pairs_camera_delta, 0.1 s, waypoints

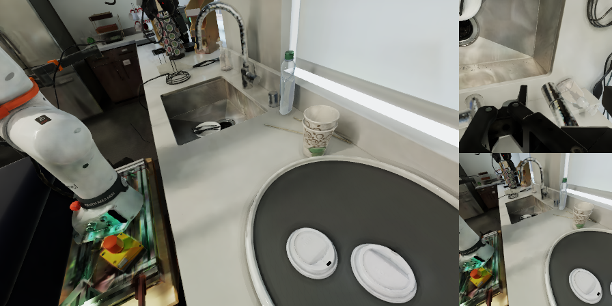R -204 -526 809, 16 29 94, -50 -80 33, 79. Camera 435, -15 -72 -67

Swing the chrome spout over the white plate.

position x=+33 y=-67 z=+16 rotation rx=+0.1 ry=-0.2 rz=-0.7
